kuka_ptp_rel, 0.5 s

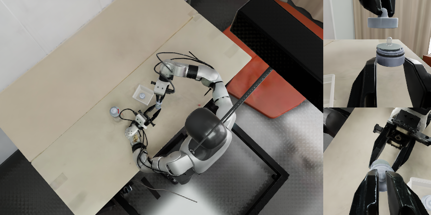R joints -84 -42 62 26 37 6 87, 278 -6 142, -36 61 -71, 87 49 -1, 8. L joints -41 38 -62 38 -76 -39 -75, 269 16 88, 2 -98 20, -100 -2 2, 25. Camera -24 255 1392, 21 -19 -96, -67 -74 0

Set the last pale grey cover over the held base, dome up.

R: PTP_REL {A1 -2.85, A2 -0.46, A3 6.83, A4 -2.26, A5 5.17, A6 -0.34, A7 -5.03}
R: GRIP(0.0)
L: GRIP(0.0)
